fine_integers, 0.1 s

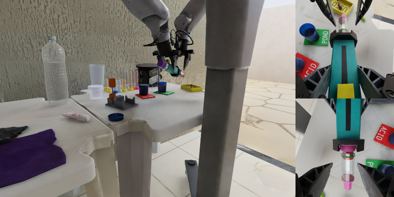R 317 -125 157, -19 31 -93, 96 26 -11, 45. L 297 -23 160, 9 -42 -91, -97 -24 2, 40. Camera -316 613 254, 75 -61 -27, -63 -78 -1
31743,-12520,15722,-17212,-21972,-1831,4495,29706,-2297,15955,22221,-17354,4807,4001

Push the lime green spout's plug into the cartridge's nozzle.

31798,-15969,17872,-16515,-22365,-2104,4552,29706,-2297,15955,22220,-17357,4804,0
